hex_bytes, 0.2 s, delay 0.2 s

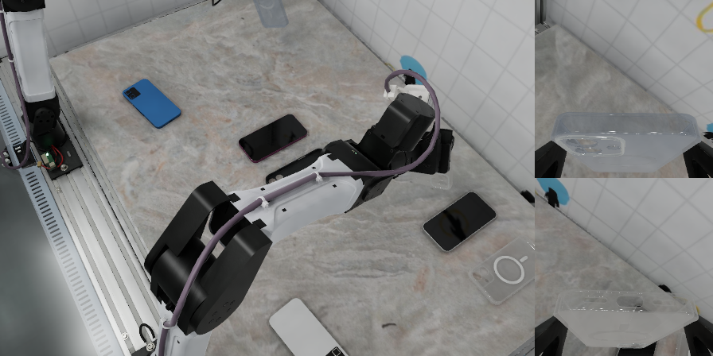R 271 633 475, 64 49 60, 77 -45 -46, 77. L -22 640 922, 64 49 60, 77 -44 -46, 75. Camera 832, 0 85 53, 100 0 0

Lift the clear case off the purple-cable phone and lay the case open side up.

7FE7F190773B8EC94E3377DD8348F27438ED953370
